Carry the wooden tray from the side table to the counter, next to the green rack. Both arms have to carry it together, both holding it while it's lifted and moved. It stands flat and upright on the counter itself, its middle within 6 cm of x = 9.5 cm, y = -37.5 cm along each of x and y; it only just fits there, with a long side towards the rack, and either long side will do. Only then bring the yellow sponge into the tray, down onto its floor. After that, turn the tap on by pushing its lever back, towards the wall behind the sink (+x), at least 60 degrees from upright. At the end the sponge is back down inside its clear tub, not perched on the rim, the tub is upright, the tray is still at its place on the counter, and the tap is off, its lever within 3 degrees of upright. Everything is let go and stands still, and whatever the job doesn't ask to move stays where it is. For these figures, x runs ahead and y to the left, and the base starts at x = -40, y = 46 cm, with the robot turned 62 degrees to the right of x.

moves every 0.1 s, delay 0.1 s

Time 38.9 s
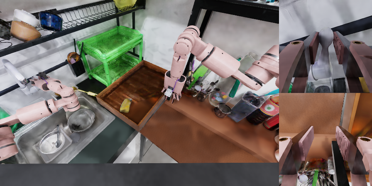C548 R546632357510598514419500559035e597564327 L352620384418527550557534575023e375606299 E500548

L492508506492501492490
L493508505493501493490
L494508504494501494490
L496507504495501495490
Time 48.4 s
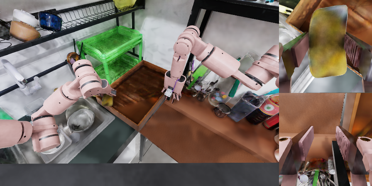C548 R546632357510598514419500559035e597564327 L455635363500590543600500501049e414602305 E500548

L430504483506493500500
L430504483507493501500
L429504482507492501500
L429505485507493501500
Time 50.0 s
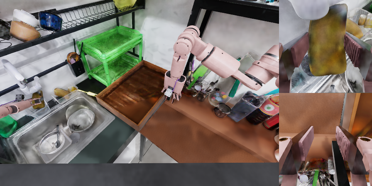C548 R546632357510598514419500559035e597564327 L348646366488559580599499516050e339595238 E500548

L482519504504498506500
L494525503501499504500
L499526501497501503500
L501523500491503501500
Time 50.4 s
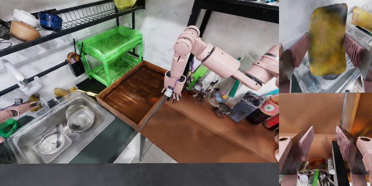C548 R546632357510598514419500559035e597564327 L340656367482558580598506517050e341598238 E500548

L501521499487504499500
L501513500489504499500
L500508500493503499500
L500503500497502500500
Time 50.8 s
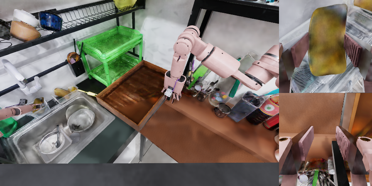C548 R546632357510598514419500559035e597564327 L341663367488569571599506511049e335592245 E500548

hold
hold
hold
L499500500500500500515
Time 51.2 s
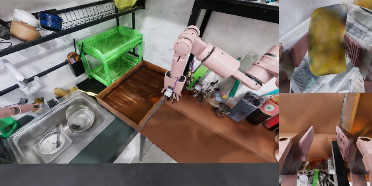C548 R546632357510598514419500559035e597564327 L341662367488570571599506510049e333590247 E500548

L500501500500500500515
L500500500500500500512
hold
hold
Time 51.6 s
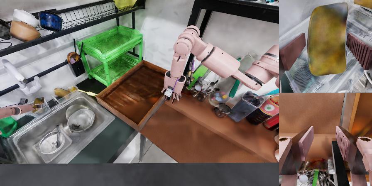C548 R546632357510598514419500559035e597564327 L341663367488570570599506510063e333590247 E500548

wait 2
L500497498
L500494497
L501488492
L501482488
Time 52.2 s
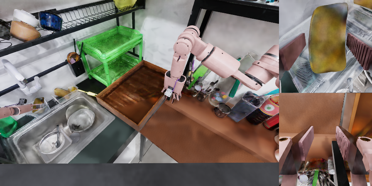C548 R546632357510598514419500559035e597564327 L341661366488570570599506510063e333589245 E500548

L501478482501500499500
L502476477502499498500
L502477472503499497500
L502478470503500496500
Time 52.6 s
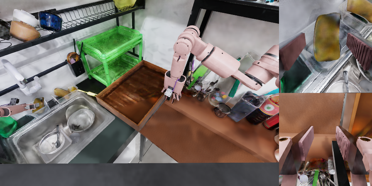C548 R546632357510598514419500559035e597564327 L342651358489568572599504511063e331583237 E500548

L500485477502499497500
L500491485501499498500
L501497492
L499500497
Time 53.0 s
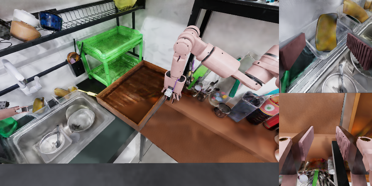C548 R546632357510598514419500559035e597564327 L343645350492567574599500512063e333579226 E500548

hold
hold
hold
hold
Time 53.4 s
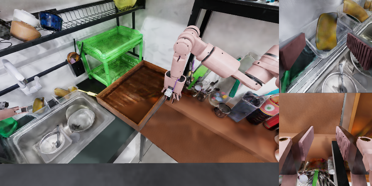C548 R546632357510598514419500559035e597564327 L343645350492567574599500512063e333579225 E500548

hold
hold
hold
hold
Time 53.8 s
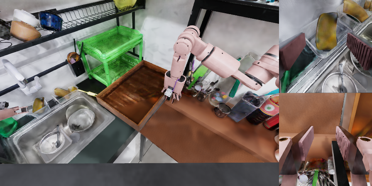C548 R546632357510598514419500559035e597564327 L343645350492567574599500512063e333579225 E500548

hold
hold
hold
hold
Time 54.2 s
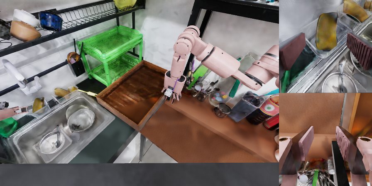C548 R546632357510598514419500559035e597564327 L343645350492567574599500512063e333579225 E500548

done
